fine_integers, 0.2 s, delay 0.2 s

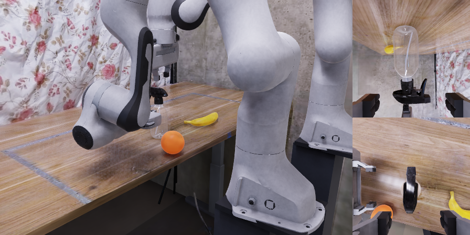R 460 72 224, 0 0 -100, 25 -97 0, 59. L 455 183 124, 24 -97 -2, 97 24 2, 78. Camera -295 907 436, 61 -73 -31, -77 -64 0
45998,7237,22416,-31156,-3984,40,5852,45474,18251,12360,10537,13128,-10099,7800

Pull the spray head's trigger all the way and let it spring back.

46176,7771,22314,-31211,-4016,44,6019,45903,18154,12260,10194,13235,-10190,7800
